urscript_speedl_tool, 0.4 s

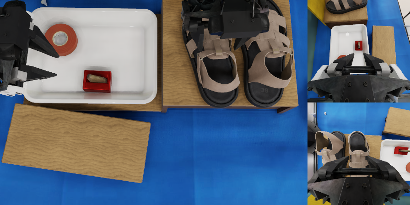R 142 623 253, 4 90 -43, -100 2 -6, 64. L -188 626 211, 66 75 -3, -5 1 -100, 34. Camera 777, 2 98 21, 100 -2 0

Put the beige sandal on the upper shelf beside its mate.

speedl(in_tool([0.008, 0.000, -0.047, 0.00, 0.00, 0.00]), a=5) # right
rq_move(0) # right
speedl(in_tool([0.000, 0.000, 0.000, 0.00, 0.00, 0.00]), a=5) # left
rq_move(119) # left
